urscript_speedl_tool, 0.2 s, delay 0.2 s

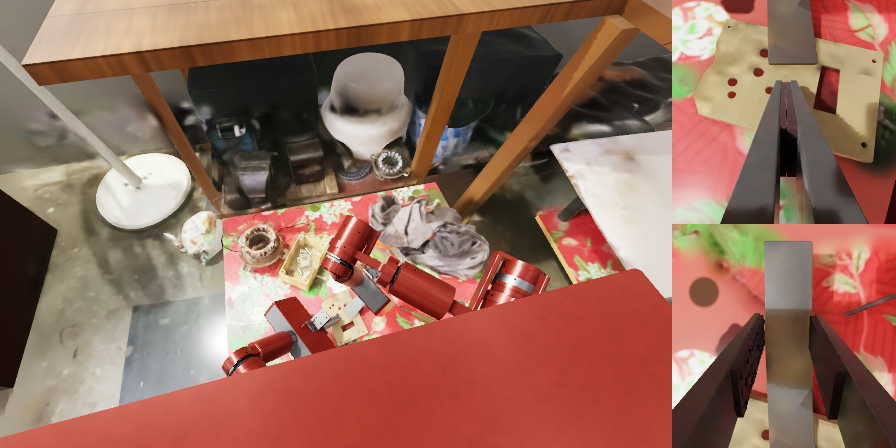R 89 763 300, 30 92 25, 64 0 -77, 26. L -3 783 223, 52 73 43, 64 0 -77, 0. Base. Head -14 57. Camera 806, 0 84 54, 100 0 0

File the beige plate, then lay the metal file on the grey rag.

speedl(in_tool([0.002, 0.002, 0.004, -0.02, 0.03, 0.01]), a=5) # right
rq_move(255) # right
speedl(in_tool([0.000, 0.000, 0.000, 0.00, 0.00, 0.00]), a=5) # left
rq_move(255) # left
set_base([0.000, 0.000, 0.00])
set_head([0.00, 0.00])
